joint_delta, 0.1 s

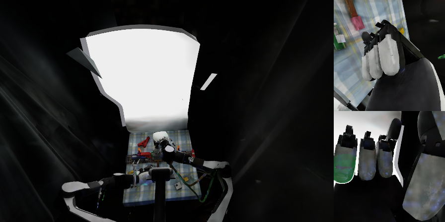R joints -3 -85 65 -68 -49 25, 492 49 169, -2 78 -63, -100 -2 1, 30, tips 53 106 65, 60 52 70, 27 85 -6, 44 78 -15, 57 75 -29. L joints 47 -54 51 61 -38 88, 380 101 57, 36 -6 -93, -16 -99 0, 68, tips 35 -119 75, 40 -27 83, 19 -77 4, 34 -75 -9, 48 -74 -22. Camera -47 -45 1183, 64 0 -77, -3 -100 -3

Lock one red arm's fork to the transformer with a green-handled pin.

R500500500500500500506t500499500i500500500 L505485517518490490497t500500500i500500500
